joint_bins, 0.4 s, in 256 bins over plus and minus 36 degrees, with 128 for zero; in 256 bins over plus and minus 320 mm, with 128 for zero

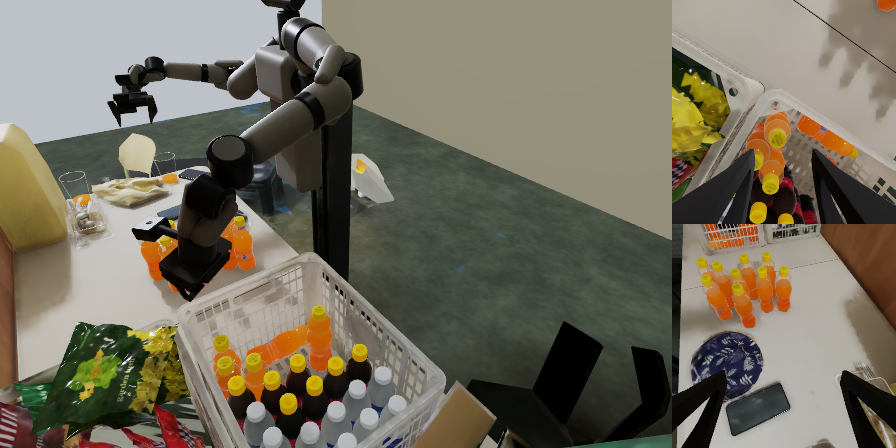R joints 36 78 61 -111 50 13 -90, 421 -353 353, 22 80 -56, 96 -27 0, 89. L joints -60 71 -55 -71 21 16 -73, 497 464 309, 12 -28 -95, -84 -54 5, 44. Torso joints 680. Base. Camera 575 1001 772, -47 -68 -56, -82 57 0

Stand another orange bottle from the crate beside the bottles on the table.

128 128 128 128 128 128 128 252 134 156 134 147 141 126 133 127 128 128 128 129
